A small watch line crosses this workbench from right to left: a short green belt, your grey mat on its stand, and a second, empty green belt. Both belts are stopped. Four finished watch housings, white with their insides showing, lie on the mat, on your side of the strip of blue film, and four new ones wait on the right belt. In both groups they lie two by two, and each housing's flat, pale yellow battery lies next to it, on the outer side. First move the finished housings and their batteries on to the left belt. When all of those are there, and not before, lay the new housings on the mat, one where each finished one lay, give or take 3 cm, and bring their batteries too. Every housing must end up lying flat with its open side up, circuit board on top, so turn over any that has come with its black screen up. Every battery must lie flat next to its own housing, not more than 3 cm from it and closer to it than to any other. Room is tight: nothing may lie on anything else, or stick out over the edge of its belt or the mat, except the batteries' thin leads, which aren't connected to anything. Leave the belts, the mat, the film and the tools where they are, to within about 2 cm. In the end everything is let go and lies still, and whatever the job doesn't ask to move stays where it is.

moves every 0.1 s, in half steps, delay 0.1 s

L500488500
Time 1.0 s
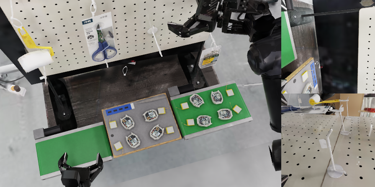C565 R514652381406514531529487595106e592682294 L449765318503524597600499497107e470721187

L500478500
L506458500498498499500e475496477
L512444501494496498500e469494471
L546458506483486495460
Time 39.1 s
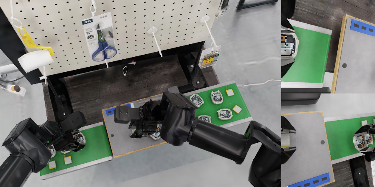C565 R492764332458591495489500599024e579694288 L442776329538591519544500410048e417679247

R501534498 L497532497
R501532496 L499530496
R501526496 L499526496
R501516498 L497516497
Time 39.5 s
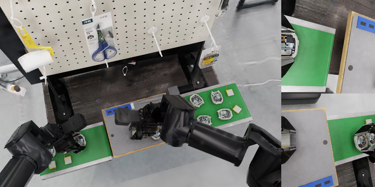C565 R492769332458591495489500599024e578696287 L442781329538591519544500410048e420682248

R501510498 L499510498
R500504500500500500514 L499504498500500500514
R501502498500500500508 L501502498500500500509
R501490498500500500505 L499486498500500500507
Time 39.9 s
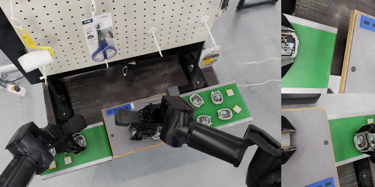C565 R492771332458591495489500599028e578696287 L442783329538591519544500410053e420682248

R500480500 L499474498
R507450504 L507436504502492501500
R515426506 L519406505502486501500
R550440516501502502525 L562398515502464499485
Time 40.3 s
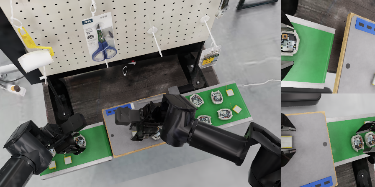C565 R493764331459591494489501599031e581694287 L443775328537591520548499412056e416679246

R583468523501504502525 L596408520502442499485
R623494527501506498517e603478495 L622442517503436497490e533542509
R581500516501502498505e567482498 L585476509501460496500e535550508
R592502521501502498500 L584500502500462494500
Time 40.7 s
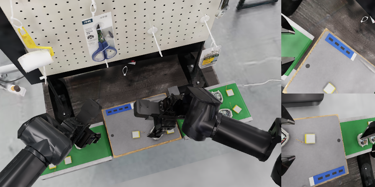C565 R509758335458591496491500600055e595691288 L459761332525591534578502438042e416679246

R553498510 L557500505500462500500
R594504521501506498500 L601500503497448495500
R611500520 L615502511499426498500
R649504530501506498500 L640504505498420493500e644606498
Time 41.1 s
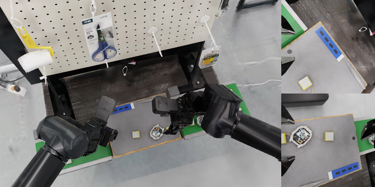C565 R524758338457590496491500600056e606688286 L472760334512590542594503465042e428690248

R645502529499508498500 L639508501496416493500e652592492
R626504524499506498500 L603512493494440492500e610558493
R608504521 L566516487494470492500e559526495
R566506510 L518518496498488499500
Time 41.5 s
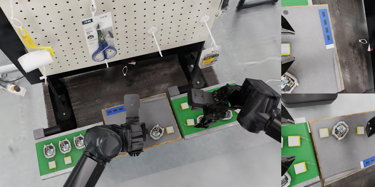C565 R550758344457590497493500600056e621683280 L493761335496590543600500508042e449704248

R534508505 L503524497
R508514500 L503518497
R506520500 L501506496e486490506
R502516499 Le485490508
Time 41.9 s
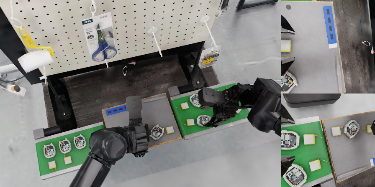C565 R557760345458591498494500600056e623681279 L495764334495591542599500512042e451705247

R501508498 L495498503
hold
hold
hold
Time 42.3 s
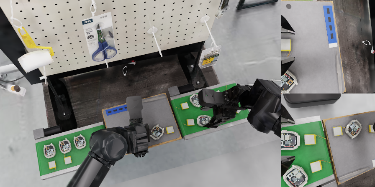C565 R557761345458591497494500600056e623682279 L495764335495590543599500511042e449704248

hold
L498508499
L498514499
L498524499
L499532498
L501530496e495494505
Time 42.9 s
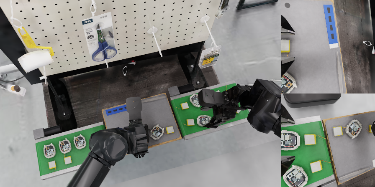C565 R557761345458591497494500600056e623682278 L494767335495590543599500511042e449703248

L503524497e492492506
L498514501
L498508501
L499502502501500498465
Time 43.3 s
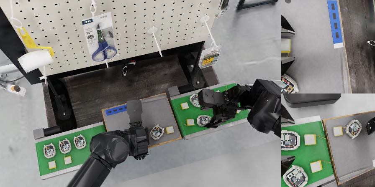C565 R557761345458591497494500600056e623682278 L494771334495590542599500511042e449703249

L499500502501500498465
L500500500500500500477
L500500500500500500482
L500486500500500500482e487488509
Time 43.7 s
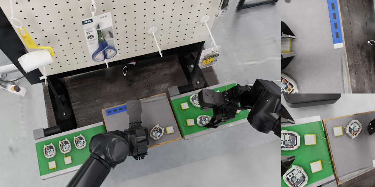C565 R557761345458591497494500600056e623682278 L494771334495590542599500511026e448703249

L500474500500500500482e483484510
L489456503
L484446498
L448464486500494500490
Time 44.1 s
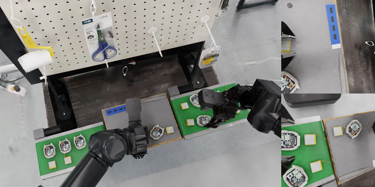C565 R557761345458591497494500600056e623682278 L493765334495591542599500511026e444701249

L416486475500490500490
L382502460500488500490
L372502453500488500490
L364504450500486500490
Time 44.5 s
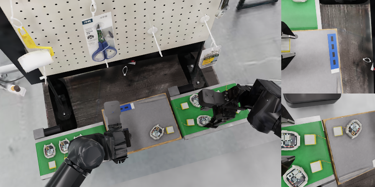C565 R557761345458591497494500600056e623682278 L475762328492591542598500518026e432700241

L366504451500486500490
L384522456500488500490
L402538463500490500490
L443558474
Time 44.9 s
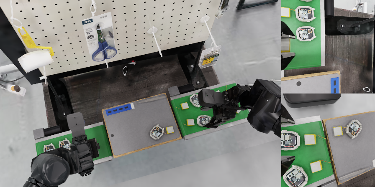C565 R557761345458591497494500600056e623682278 L450764320489590542596499526026e418697228

L473568486
L496552491e516520494
L502532492e516516496
L503514497
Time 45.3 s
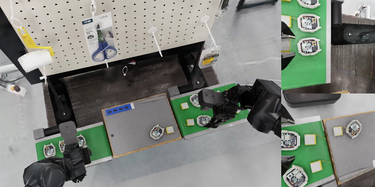C565 R557761345458591497494500600056e623682278 L444775318488590541596500528026e418699225

L501506498
hold
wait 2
L502506501
L502514501
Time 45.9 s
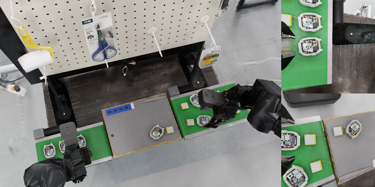C565 R557761345458591497494500600056e623682278 L444776317488590541596500528026e419700224

L502526499
L503534497
L504530495
L503524497
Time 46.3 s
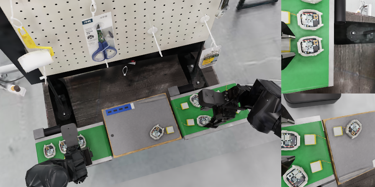C565 R557761345458591497494500600056e623682278 L444780318488590541596500528026e420701225

L502516499
L501510498
L501504498498500499514
L501502498500500500508
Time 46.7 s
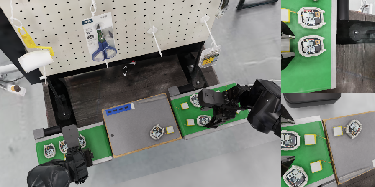C565 R557761345458591497494500600056e623682278 L444783317488590541596500528027e421701225

L502488499500500500506
L502474499
L510440503500504500500
L517412507502506501500
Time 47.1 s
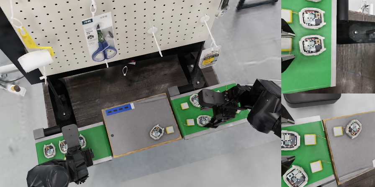C565 R557761345458591497494500600056e623682278 L445779317489591540596500528034e420701225

L558402524508520500524
L595408532509534498524
L631438538509544496515
L640468542513546499500e551512557
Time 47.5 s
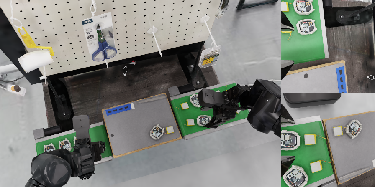C565 R557761345458591497494500600056e623682278 L459762321497589545599498511056e420698230

L647490538511548499500e561514558
L648496536509548496500
L643496537511546499500
L643496537510546501500
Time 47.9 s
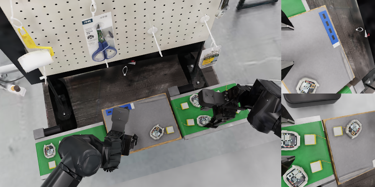C565 R557761345458591497494500600056e623682278 L489760329515585550597497476057e431699242

L630496533508544500500
L614496531508538500500
L567500520506522502500
L533504509502510501500
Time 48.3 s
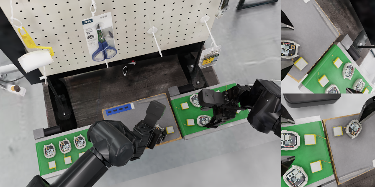C565 R557761345458591497494500600056e623682278 L513760335530582549586499450057e442696253

L507514504
L504520501
L501514498
L501508496
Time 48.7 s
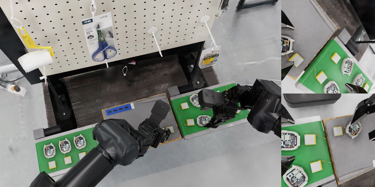C565 R557761345458591497494500600056e623682278 L516762337531582549585500447057e445695255

hold
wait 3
L501508498500508500500
L500514500500514500500
L493522502501510502500
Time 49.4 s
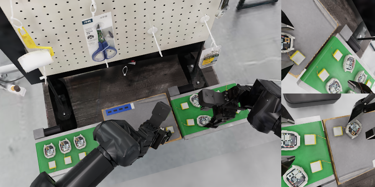C565 R557761345458591497494500600056e623682278 L517764336533582547583499444057e445695255

L491528504501508502500
L494528500
L495522503
L499512502
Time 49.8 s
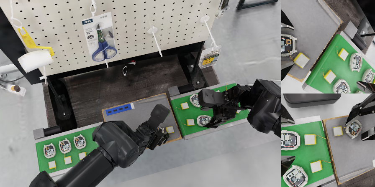C565 R557761345458591497494500600056e623682278 L515769336535582546580500440057e445695255

L501508498
L501504498500500500463
L501502498500500500463
L500486500500500500475
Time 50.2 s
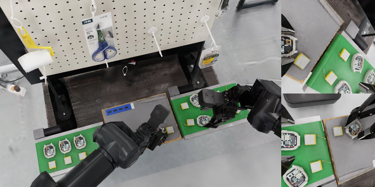C565 R557761345458591497494500600056e623682278 L515770336535582546580500440044e445695255

L500472500500500500480
L486454505500496500480
L474444505500490500480
L430462506502470501490
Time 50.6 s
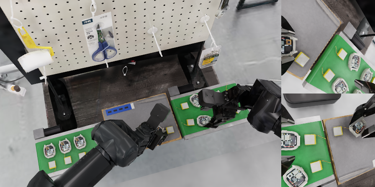C565 R557761345458591497494500600056e623682278 L514764335534582546581499441041e443694254

L393484504502454501490
L362504496498442499490
L354502495499436498490
L348502494501434498490
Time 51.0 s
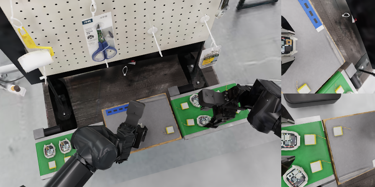C565 R557761345458591497494500600056e623682278 L492761337515582555596501473041e434698246

L349504492501436498490
L365520492499442498490
L379534494498448499490
L425556494498468499490
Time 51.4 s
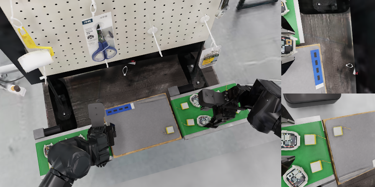C565 R557761345458591497494500600056e623682278 L463762336490582557599500517041e429702235

L460572493498484499490
L489556493498494499490e521518491
L500534494e518514495
L502514499
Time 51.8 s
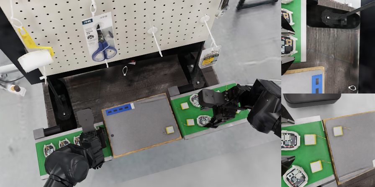C565 R557761345458591497494500600056e623682278 L455774335484582555596500528041e431705232

L498504499
hold
hold
L499506502
L499512502
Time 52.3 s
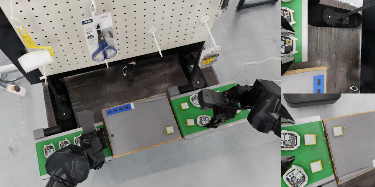C565 R557761345458591497494500600056e623682278 L455775335484582555596500528041e432706232

L500524500
L500530500
L501530498
L501524498
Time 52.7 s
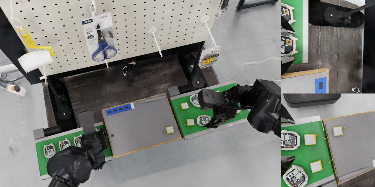C565 R557761345458591497494500600056e623682278 L455779336484582555596500528041e433707233

L501514498
L501508498
L500502500500500500514
L501502498500500500508
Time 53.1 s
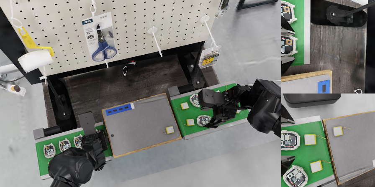C565 R557761345458591497494500600056e623682278 L455782336484582555596500528042e434707233

L500488500500500500505
L500476500
L499442502
L499414502
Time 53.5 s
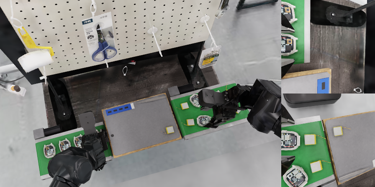C565 R557761345458591497494500600056e623682278 L455779335484582554596500528049e433706233

L523404508504516499500
L545410508506530500500
L585442509509552498493
L616470509509568496493
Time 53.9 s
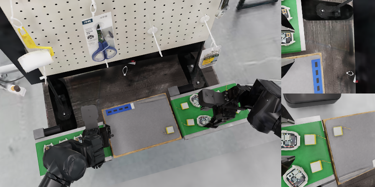C565 R557761345458591497494500600056e623682278 L463762336495581558599498512048e429703234

L627490506509576498500e505480536
L631494507509578496500e513478545
L636496504509576496500
L631496507511576499500
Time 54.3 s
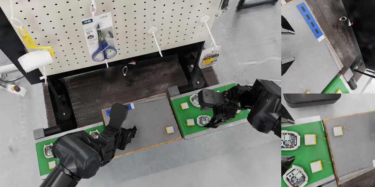C565 R557761345458591497494500600056e623682278 L490760337531576557590495457042e430698241

L631496507509578498500
L629496506511578499500
L610498507510568501500
L594502505508556500500
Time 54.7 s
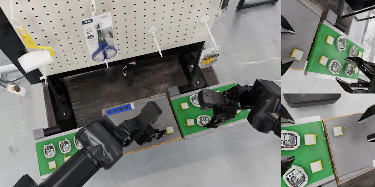C565 R557761345458591497494500600056e623682278 L518759337561571535552497415042e437692254

L556504507504534501500
L523508506501514502500
L503514505
L501518502
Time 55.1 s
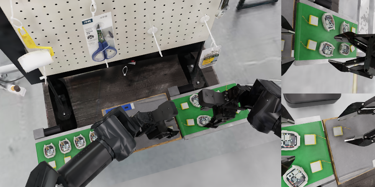C565 R557761345458591497494500600056e623682278 L529761338567571523533500406042e447689260

L500514500
L501506498
hold
hold
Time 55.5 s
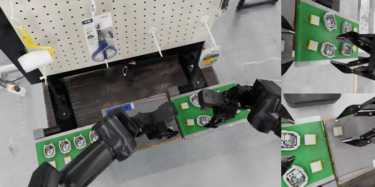C565 R557761345458591497494500600056e623682278 L529762338567571523533500406042e448690260

L498508499
L498514499
L499526498
L499532498
L499532498498498499500
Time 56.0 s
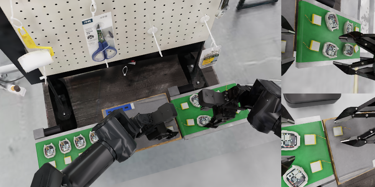C565 R557761345458591497494500600056e623682278 L529766338567571523533500405042e449691260

L499524498
L501514498
L500508500
L500504500500500500465
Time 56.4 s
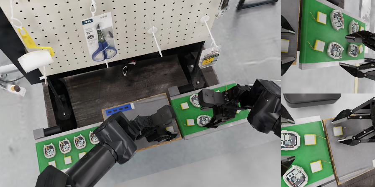C565 R557761345458591497494500600056e623682278 L528770338567571523533500406042e451692259

L500504500500500500465
L500502500500500500477
L500500500500500500483
L501488498500500500483
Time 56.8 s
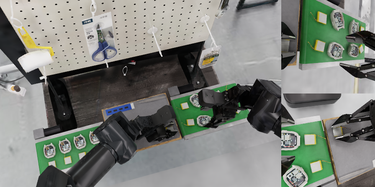C565 R557761345458591497494500600056e623682278 L528770338567571524533500406025e451692259

L501474498500500500483
L489454501
L481442503502498501490
L441462494502492501490
